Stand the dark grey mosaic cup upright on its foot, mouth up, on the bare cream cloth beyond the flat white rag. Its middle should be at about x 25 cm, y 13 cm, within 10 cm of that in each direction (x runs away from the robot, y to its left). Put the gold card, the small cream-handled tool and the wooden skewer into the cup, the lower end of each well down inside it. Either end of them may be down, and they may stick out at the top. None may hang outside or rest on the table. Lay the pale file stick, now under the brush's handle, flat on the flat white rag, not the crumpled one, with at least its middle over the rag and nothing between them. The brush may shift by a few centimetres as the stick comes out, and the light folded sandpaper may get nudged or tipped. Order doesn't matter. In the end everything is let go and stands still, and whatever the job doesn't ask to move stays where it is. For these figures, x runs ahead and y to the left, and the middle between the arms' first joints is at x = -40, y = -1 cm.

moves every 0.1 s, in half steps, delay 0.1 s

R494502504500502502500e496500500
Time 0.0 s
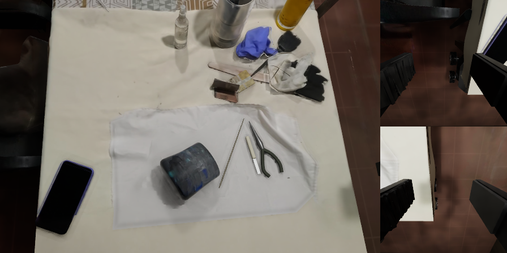C573 R622666273500600501600500505072e631647232 L397665261501600500600499505072e395648223

R473506517502506508500e484504501 L498502498
R449514527503514516500e468506500 L498502496
R424520536503520524500e452510500
R402522541498526532500e440510499
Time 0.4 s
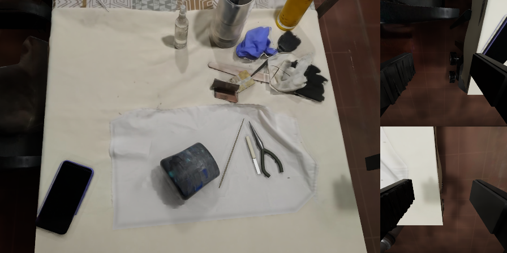C573 R615668277492600502600508496072e626648232 L397665261501600500600499505072e395648223

R380522544496530538500e430508498
R364520543494534540500e424506494
R350514538488536543500e420504492
R342508532484534545500e418500492
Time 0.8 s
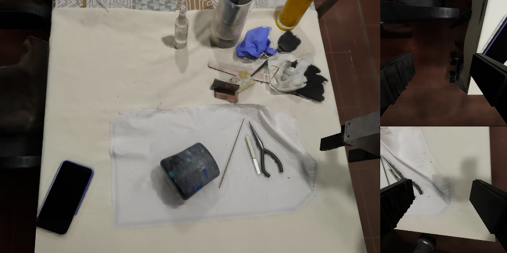C573 R590674286466594503590533470072e612650231 L397665261501600500600499505072e395648223

R338500526480534543500e419496488
R341494516476532541500e423494486
R351488508474528539500e431492484
R372484501474524533500e441490485
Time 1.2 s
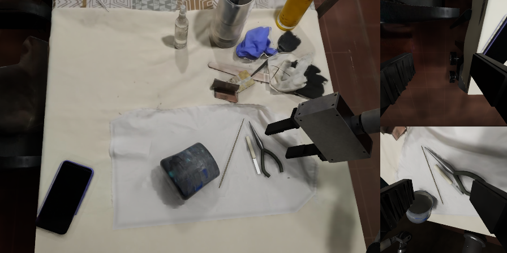C573 R557674290440580501565550442072e596649228 L397665261501600500600499505072e395648223

R390482498477520527500e449490487
R418486498481514521500e462492490
R450490499489508513500e478494495
R480494501498502504500e492498500
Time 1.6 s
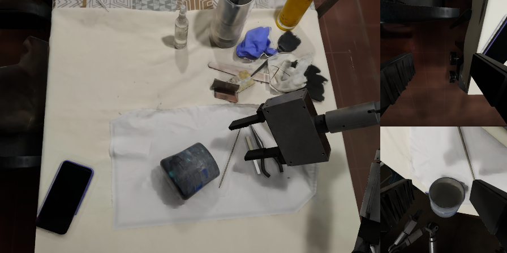C573 R538672290428569499548549427072e587648226 L397665261501600500600499505072e395648223

R494496502
R498496504
R498496502
R496498502
R496498504
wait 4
R488506501e498502496
R456518502500504498500e493502490
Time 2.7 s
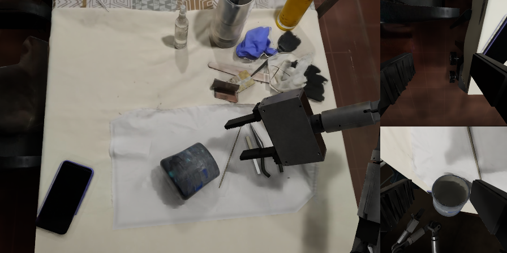C573 R534672290426567499546549426072e586647225 L397665261501600500600499505072e395648223

R422532500500504496500e487504481
R406540493502502494500e485506479
R413536487502504496500e487506479
R442524489e493504486
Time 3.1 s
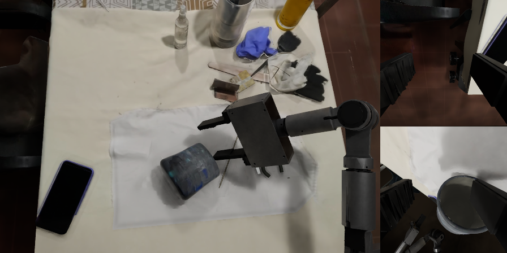C573 R521677291428569502545549425072e584648223 L397665261501600500600499505072e395648223

R476512493e496502494
R496502498
hold
hold
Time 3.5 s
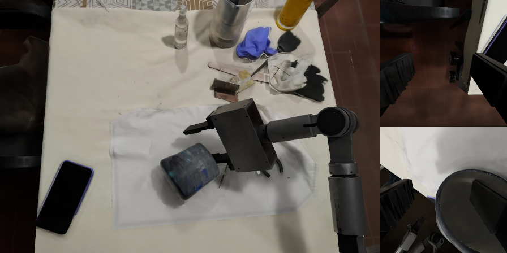C573 R513680289428570503545549425072e583648221 L397665261501600500600499505072e395648223

hold
R500500500502500500460 L500500500500500500485
R500500500502500500460 L500500500500500500485
R500500500500500498460 L500500500500500500495
R500500500500500500465
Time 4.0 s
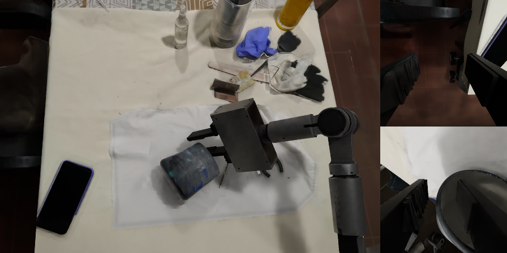C573 R513680289428570503544549425025e583649221 L397665261501600500600499505058e395648223

R500500500500500500486
R500500500500500500490
R500500500500500500490
R500500500500500500490
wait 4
R492492500504492492490
R484484501509484486490
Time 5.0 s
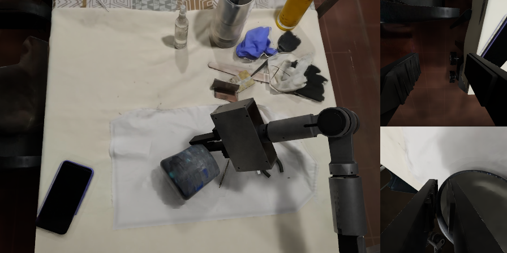C573 R513680289429570503545549426011e582648222 L397665261501600500600499505057e395648223

R480482503513482485490
R480482501513484485490e516488543
R478482499513484487490e522488545
R482486501513486487490
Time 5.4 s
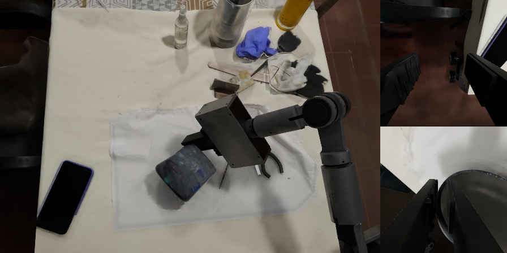C573 R508676289437578501560549436011e582645228 L397665261501600500600499505057e395648223

R480484499513484487490
R478484495513482485490
R480484497513484487490e502480534
R480486495513484489490e506484530
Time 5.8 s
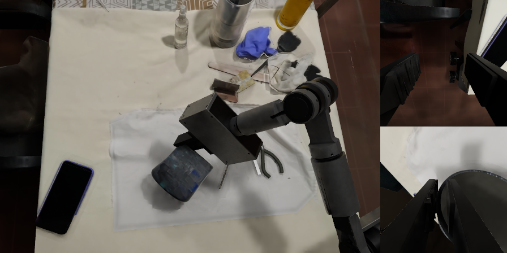C573 R504674288445584501572547449011e581641234 L397665261501600500600499505057e395648223

R482488495515484487490
R480488493515486489490
R480486491516484491490
R479488489516482491490e495484518
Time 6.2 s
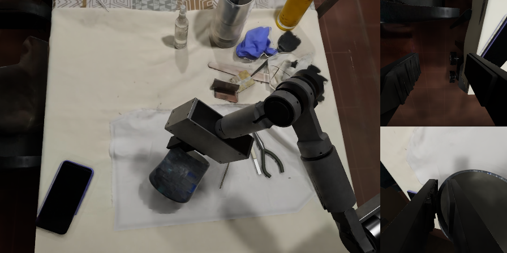C573 R501671287453588504581545463011e580637239 L397665261501600500600499505057e395648223

R481488489515484491490e497482520
R485490489515486489490
R481488487517484489490
R483488489516486493490
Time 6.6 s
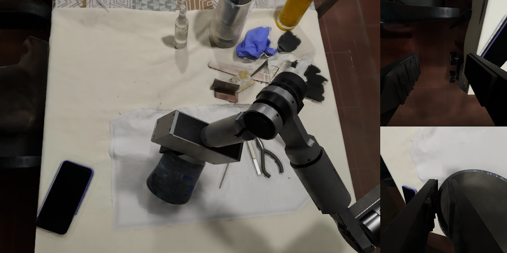C573 R497669285459591509588542479011e578635241 L397665261501600500600499505057e395648223

R483490485516484493490
R483492481518482491490
R485492483516484493490
R487488483514486495490e500494508
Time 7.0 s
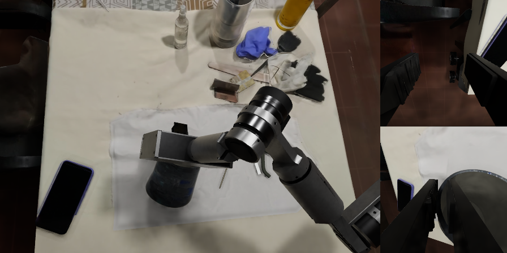C573 R493667281464592516593537496011e575633241 L397665261501600500600499505057e395648223

R487484483514486495490e499492510
R487480483516486495490
R493486488512490497490
R495486490510492499490
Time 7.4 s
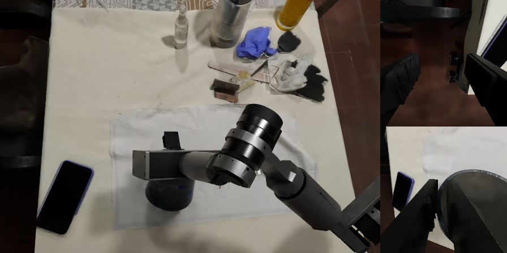C573 R491664278466591522594533509011e574632242 L397665261501600500600499505057e395648223

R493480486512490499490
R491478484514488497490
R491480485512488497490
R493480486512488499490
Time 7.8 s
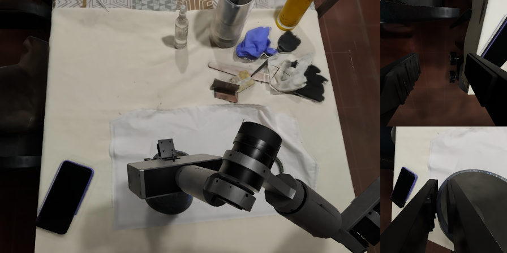C573 R490661275465590527593531518011e573632242 L397665261501600500600499505057e395648223

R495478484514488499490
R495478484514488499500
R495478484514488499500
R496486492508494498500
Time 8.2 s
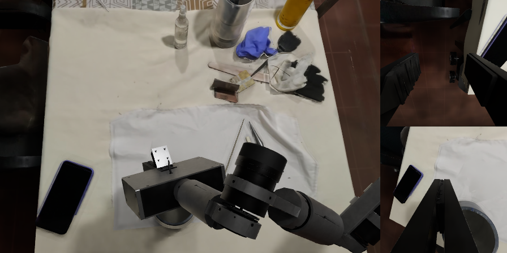C573 R488655272463587533591527531000e573631242 L397665261501600500600499505057e395648223

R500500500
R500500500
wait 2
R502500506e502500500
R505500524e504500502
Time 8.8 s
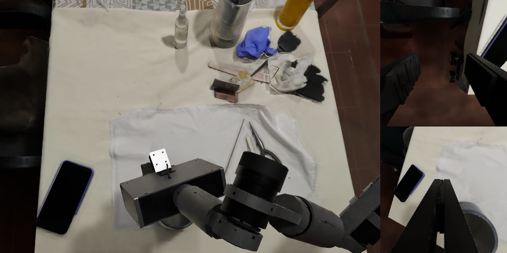C573 R487654271463586535591526533000e573631242 L397665261501600500600499505057e395648223

R509502549502498498500e508500506
R518504571504498496500e512498509
R529508592504500496500e515500511
R539514606506498496500e519500513
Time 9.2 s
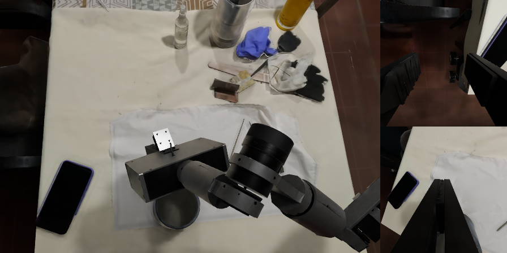C573 R490654283464586536590523536000e574630243 L397665261501600500600499505057e395648223

R550520615506498494500e521500515
R566526624505498490500e521498515
R578532622505496488500e523496517
R586538619505496488500e527498515
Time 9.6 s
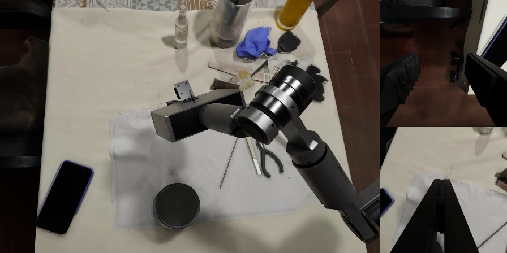C573 R501659308468586539590516540000e578630246 L397665261501600500600499505057e395648223

R592542609505494488500e527498515
R597546597505492486500e529498514
R598550587503492486500e527498513
R592550573503492488500e525498513
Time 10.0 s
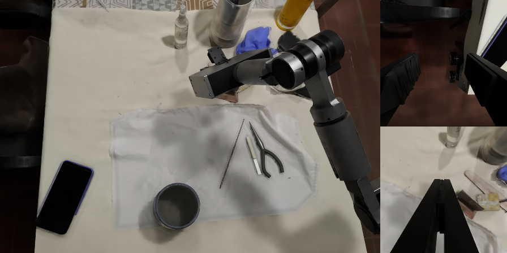C573 R521668331474587541589505546000e584629250 L397665261501600500600499505057e395648223

R587546559503492488500e525498511
R578542546501492490500e521496511
R562534535498494492500e518496509
R545526522498496494500e512496507
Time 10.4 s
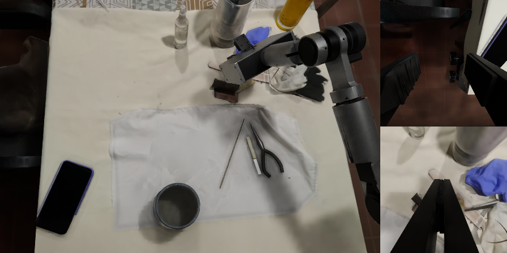C573 R538677343478589541585497552000e589629252 L397665261501600500600499505057e395648223

R523514511e508500502
R510506505e504502500
hold
hold
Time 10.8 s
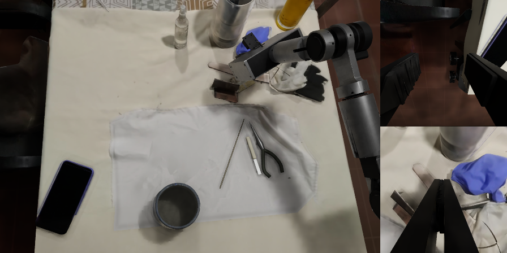C573 R543680346480589540584495553000e590628253 L397665261501600500600499505057e395648223

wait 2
L506500504e502500502
L525500513504504502500e510500505
L551498525510508507500e522500507
L578498532514514507500e534500510
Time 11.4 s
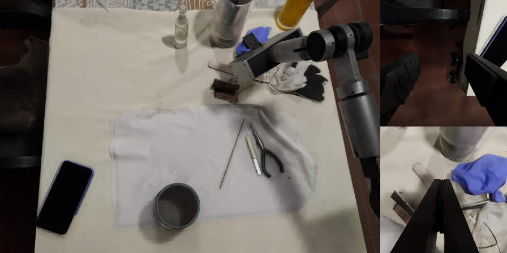C573 R543680346480589540584495553000e590628253 L400665263499600501600501503057e397648223

L604496535516518507500e543498512
L624494535520520507500e551496515
L645490528524524505500e557496513
L659486514526526501500e562494511
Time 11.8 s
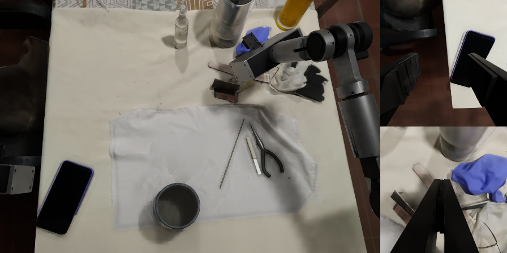C573 R543680346480589540584495553000e590628253 L424664270495599516599506491057e406648225

L672482501526528499500e566492509
L675480485526528495500e568490508
L668478469524528493500e562490501
L657478454522530491500e560490499
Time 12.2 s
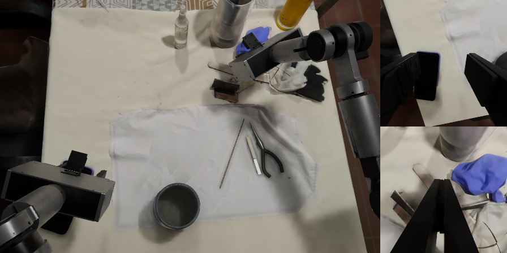C573 R543680346480589540584495553000e590628253 L460661269502594535596508473057e419646227

L637480449520528491500e552492497
L611484450515522491500e542492496
L578488458510516493500e532494498
L545494472506510496500e520496497
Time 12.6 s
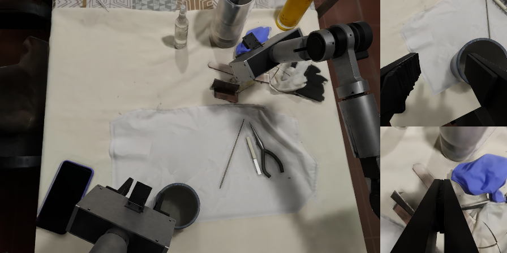C573 R543680346480589540584495553000e590628253 L487657259516588546590506457057e429644227

L515498491e508498498
hold
hold
hold
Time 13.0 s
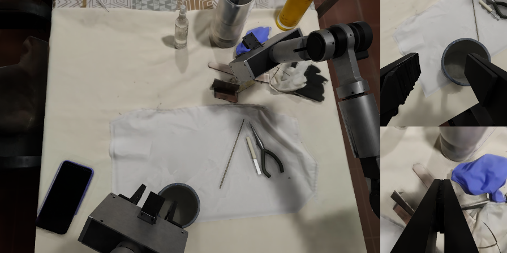C573 R543680346480589540584495553000e590628253 L491656257519587547589505454057e432644226

hold
L504510502e496502498
L509536511e480510493
L511566519e465518486
L509582520e457520482
L501580516e461518482
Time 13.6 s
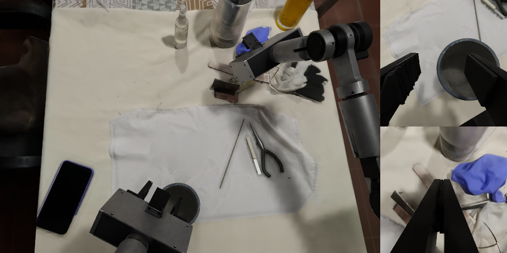C573 R543680346480589540584495553000e590628253 L494665260520586547589505454057e427646224

L499556510e475512487
L496522504e490504495
L498504500
hold
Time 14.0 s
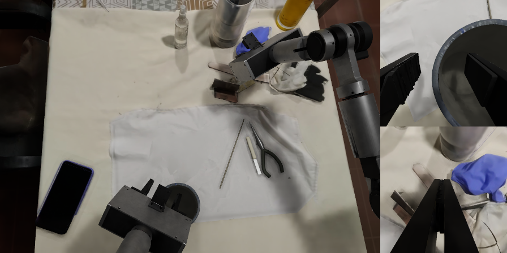C573 R543680346480589540584495553000e590628253 L494675262519587547589505454057e421649222

hold
hold
R500500500502500498540 L500500500500500500460
R500500500500500498540 L500500500500500500460
R500500500500500500540 L500500500500500500469
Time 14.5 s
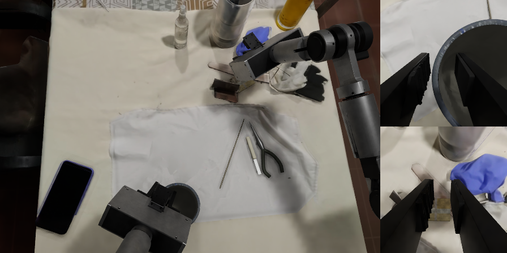C573 R544680346480589540584495553031e590629253 L494675262519586547589505454026e421649222

R500502500500500500526 L500500500500500500479
R500500500500500500510 L500500500500500500490
L500500500500500500490
L500500500500500500490
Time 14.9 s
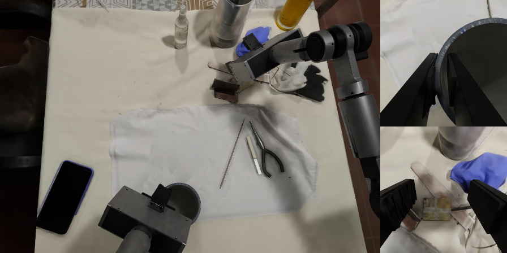C573 R544680346480589540584495553066e590629253 L494675262519587547589505455011e422648222

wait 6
L498480508e507492512
L493442520e520476535
L495432520e524472539
L501462512e513484523
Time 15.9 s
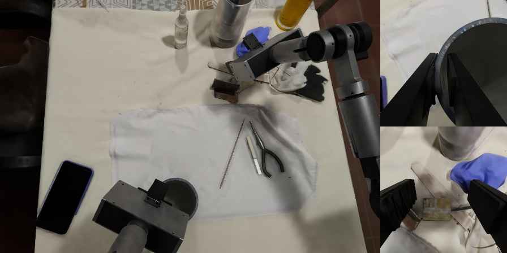C573 R544680346480589540584495553066e590629253 L492668264517587546589506455011e423646225

L504490504
hold
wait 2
L500500508e500498502
L496504530502496502490e499494510
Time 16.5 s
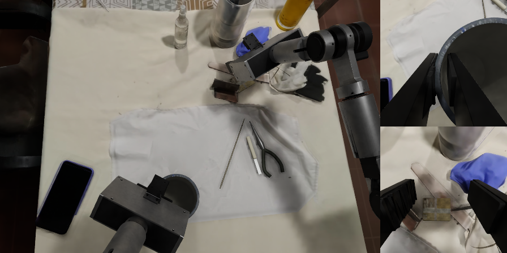C573 R544680346480589540584495553066e590629253 L493666265518587547589506455011e424644228

L493506560502492504490e499486518
L487508587502488504490e499482526
L480508611504486504490e496476532
L469506627502484504490e496470536
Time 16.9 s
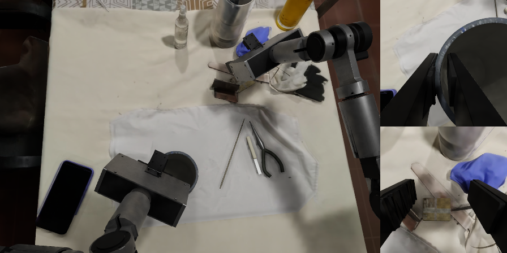C573 R544680346480589540584495553066e590629253 L492667276514586548591508459011e424642231

L461504638502480504490e498466540
L453500640502480502490e496464540
L445498635500482498490e494464538
L439498627498482498490e494464536
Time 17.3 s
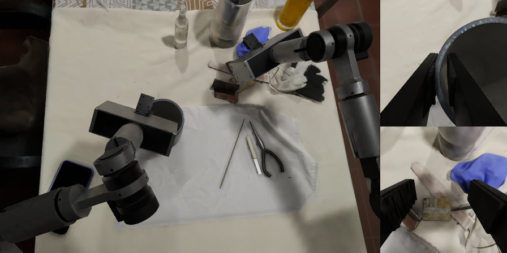C573 R544680346480589540584495553066e590629253 L483668308505586551596510473011e423635240

L438496613498482496490e496464532
L443494597500484496490e497468528
L450498576500486496490e497472522
L463498554498490496490e497480516
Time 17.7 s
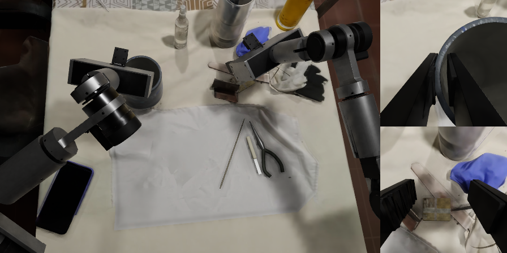C573 R544680346480589540584495553066e590629253 L471668331501586550599507485011e422628246

L478498529e499488510
L493498512e500496504
hold
hold
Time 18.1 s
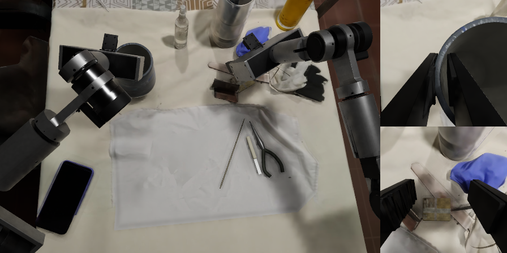C573 R544680346480589540584495553066e590629253 L467668336501587550599506488011e422625248

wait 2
L500518500e498506496
L500552500e495516488
L498558498e495518488
L496530498e496510494
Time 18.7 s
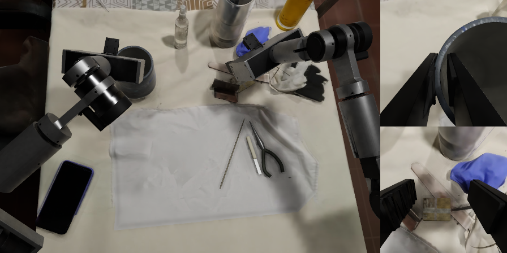C573 R544680346480589540584495553066e590629253 L466674337501587550599506488011e422627247

L500508500
hold
hold
hold
